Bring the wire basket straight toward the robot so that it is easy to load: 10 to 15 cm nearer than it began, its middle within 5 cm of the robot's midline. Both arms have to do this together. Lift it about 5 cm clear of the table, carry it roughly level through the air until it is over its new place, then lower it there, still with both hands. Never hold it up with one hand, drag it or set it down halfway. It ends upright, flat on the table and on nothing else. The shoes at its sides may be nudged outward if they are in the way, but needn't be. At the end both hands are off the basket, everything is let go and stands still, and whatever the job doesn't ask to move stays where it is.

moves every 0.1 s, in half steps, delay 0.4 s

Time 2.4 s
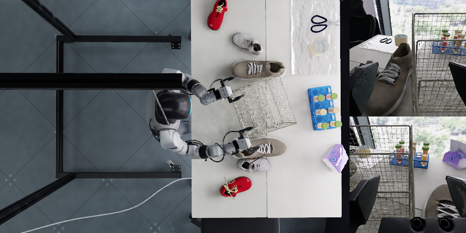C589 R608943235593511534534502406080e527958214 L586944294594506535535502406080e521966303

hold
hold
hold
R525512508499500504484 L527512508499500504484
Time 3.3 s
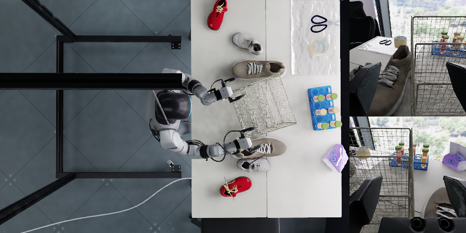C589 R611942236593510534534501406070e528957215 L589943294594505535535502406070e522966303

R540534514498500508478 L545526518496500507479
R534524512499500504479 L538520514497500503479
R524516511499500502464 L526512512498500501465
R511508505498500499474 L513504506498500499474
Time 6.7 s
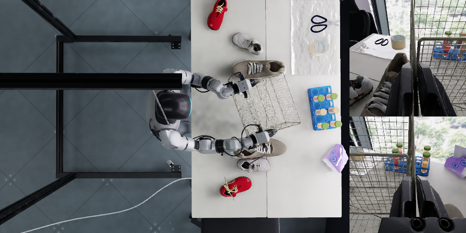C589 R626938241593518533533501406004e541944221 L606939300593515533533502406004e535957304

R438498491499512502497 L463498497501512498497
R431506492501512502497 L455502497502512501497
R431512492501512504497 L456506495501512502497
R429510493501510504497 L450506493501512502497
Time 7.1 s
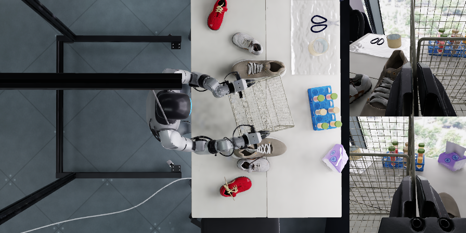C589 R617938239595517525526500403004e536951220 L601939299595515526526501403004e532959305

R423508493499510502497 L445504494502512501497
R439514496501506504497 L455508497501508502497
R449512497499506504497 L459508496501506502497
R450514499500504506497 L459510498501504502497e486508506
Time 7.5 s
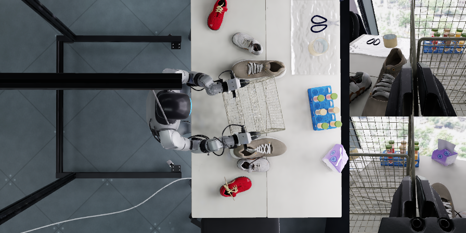C589 R606936237597516519519500402004e532956221 L594938298597514519519501402004e529961306

R460528502500502506497 L465522500503504505497e475512528
R475538501500502506497 L478530497
R491554501500500506497 L490546497
R497558503e444526466 L496554499
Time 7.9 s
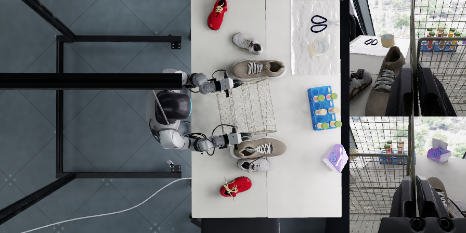C589 R595935236598515514515500401004e529960223 L586937297598512515515500401004e526963305

R500556506e446522465 L498552501
R501554504 L500550500
R501548504 L499544502
R501542502 L500538500
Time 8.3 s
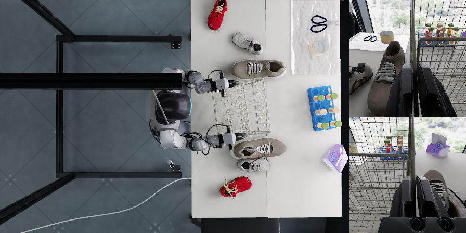C589 R591940236598516514514500401004e524963223 L582942297598514513513501401004e521966310

R501536502 L499530502e478498525
R499532502 L498528501e481498521
R499528502 L498524501
R498528499498500506497 L496524501
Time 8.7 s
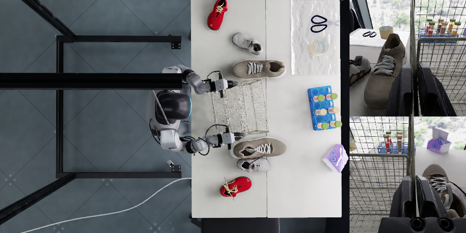C589 R591947236598516514514500401004e516966219 L582949297598514514514501401004e514967315

R498520499499500504521 L498518501501500502521
R498518501501500504521 L498514501501500502522
R497528503499500510515 L496518505503498505515
R496538501498502514500 L496524505505498510500
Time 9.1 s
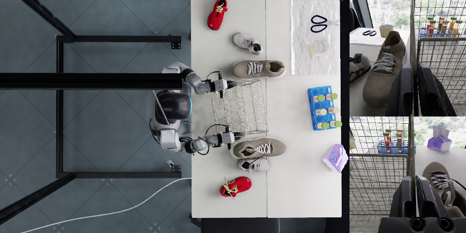C589 R591950236598516514514500401004e514967218 L582951297598513514514501401004e512967318

R496538501498502514500 L496524505503498509500
R496534499498500512500 L496522505504498507500
R498522499500500508500 L497516503
R488500498499500502521 L493496502502500501521
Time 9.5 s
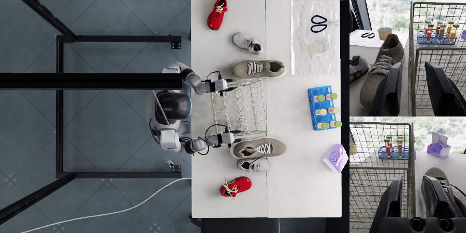C589 R591947236598511514514500401023e513967218 L582950297599511513513499401023e511967318

R478480497501500498521 L490478499501500498521
R462456488503500490531 L482456505500502492531
R451442481504500487522 L476442509500502485521
R452430466502500486528 L473430525502500486527
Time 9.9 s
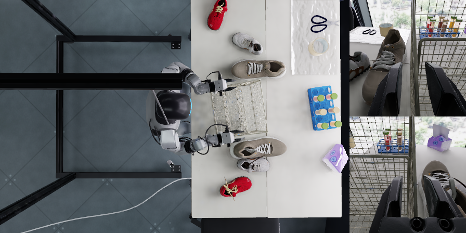C589 R591951236598516514514500401028e513967218 L582953297598513514514501401028e511967318

R459424456502498488518e525480468 L475422534502500486518e550382637
R476450470502498492509e520482469 L482448524500502494509
R484478491 L487490502488504505500
R493496502 L493510489484504505500
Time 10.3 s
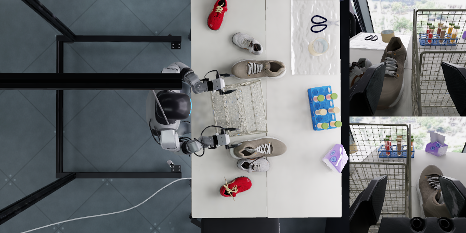C589 R585943233599511513513500401066e512967217 L579945299599508514514502401066e512965320

R498498501 L497498497
R497498503 L496494499
R497498503 L498492501
R498498501 L498494499
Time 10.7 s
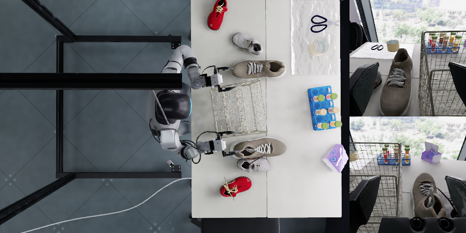C589 R581936228599507513513500401079e515965214 L577937303599504514514503401079e518952335

L496494499
R499496502 L496496499
R499496502 L497496497
L497496495
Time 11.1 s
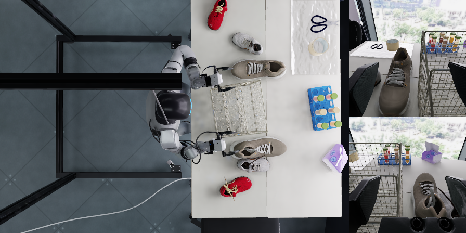C589 R581936229599507513513501401079e515965214 L577938303599504514514502401079e518952336

L497496497
L497496497
L497496495
L497496497
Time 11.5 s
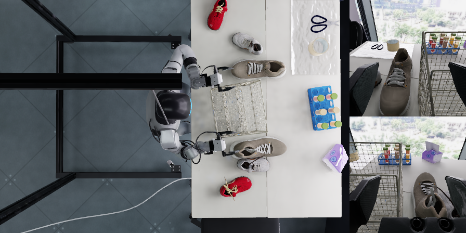C589 R581936229599507514514501401079e515965214 L577937303599504515515502401079e518951336

L497496497
L497496495
L497496495
L497498495
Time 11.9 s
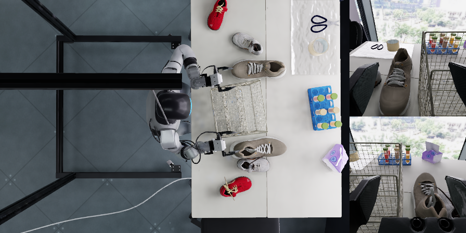C589 R581936229599507514514501401079e515965214 L577937303599504515515502401079e518951336

L497498495
L497498497
L497498497
L497498497
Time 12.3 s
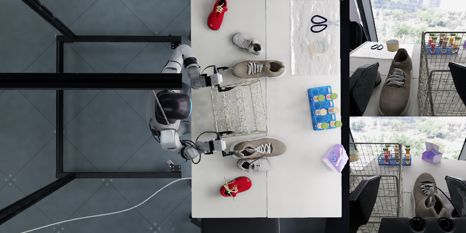C589 R581936229599507514514501401079e515965214 L577937303599503514514502401079e518951336

done
